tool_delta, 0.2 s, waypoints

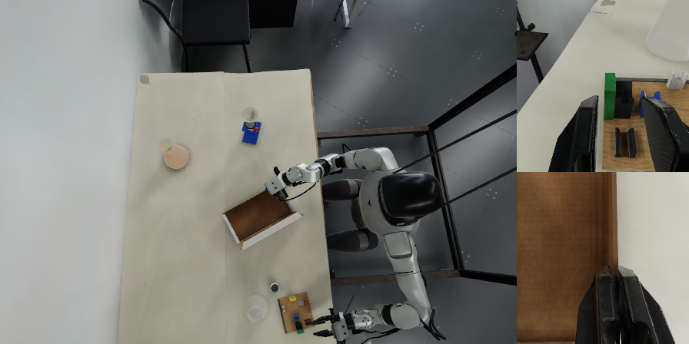R 38 1087 213, -64 74 -21, -48 -16 86, 2. L 195 1074 -279, -94 27 -21, -23 -1 97, 27. Camera 1143, 0 97 25, 100 0 0

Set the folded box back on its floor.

R497501503496499519498 L498500499500499500501
